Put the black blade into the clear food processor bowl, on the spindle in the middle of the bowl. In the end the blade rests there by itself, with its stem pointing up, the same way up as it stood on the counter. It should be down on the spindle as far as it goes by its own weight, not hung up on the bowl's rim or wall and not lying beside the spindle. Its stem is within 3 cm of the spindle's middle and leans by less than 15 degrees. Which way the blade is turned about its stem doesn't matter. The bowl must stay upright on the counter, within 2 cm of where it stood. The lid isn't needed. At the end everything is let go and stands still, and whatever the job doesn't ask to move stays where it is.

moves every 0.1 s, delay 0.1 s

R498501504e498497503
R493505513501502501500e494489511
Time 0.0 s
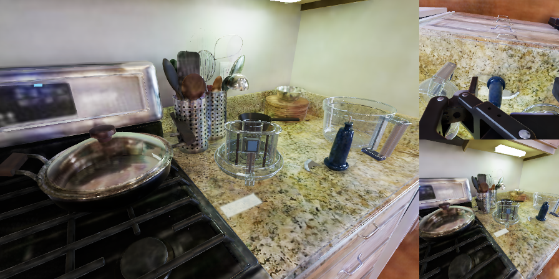C526 R617514337502599511418508443087e661444218

R485511528502504503500e488478525
R476518544504507504500e480466541
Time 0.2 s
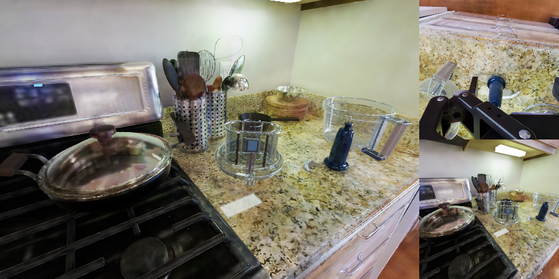C526 R616514340501599513418508443087e660442219

R468528556504510505500e471457558
R464537564503512506500e464452573
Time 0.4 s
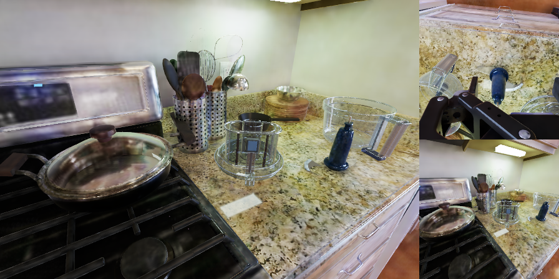C526 R613516345499599516416508446087e658439223

R462544567503513507500e459453584
R464548568502513507500e456459590
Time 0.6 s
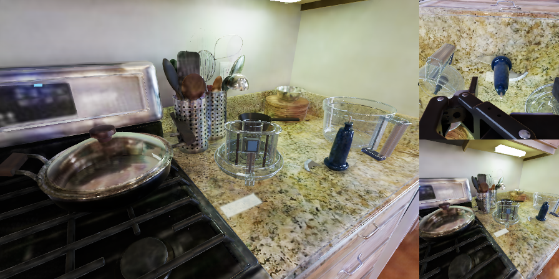C526 R608521353496598519413506450087e655434231

R467549564502513506500e456467591
R473547558502512505500e459477585
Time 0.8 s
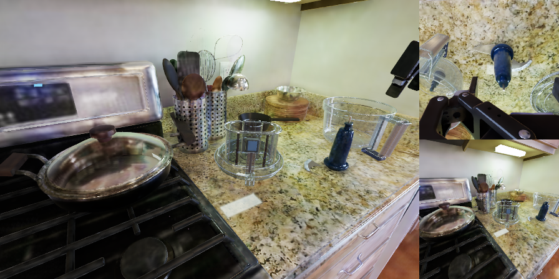C526 R603528361494597521410504456087e650428242

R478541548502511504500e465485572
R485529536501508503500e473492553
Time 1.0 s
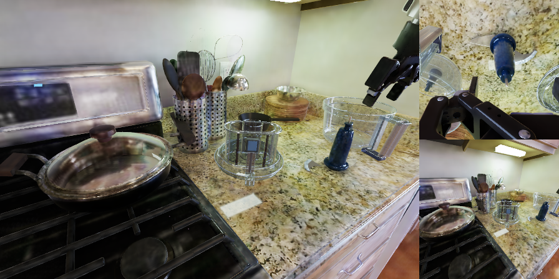C526 R599535368492597523408502461087e644424253

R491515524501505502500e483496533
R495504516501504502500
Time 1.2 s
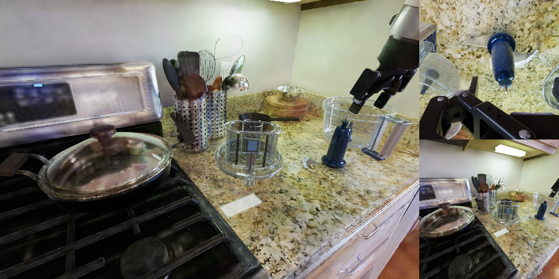C526 R597541373492597523407501464087e641423261

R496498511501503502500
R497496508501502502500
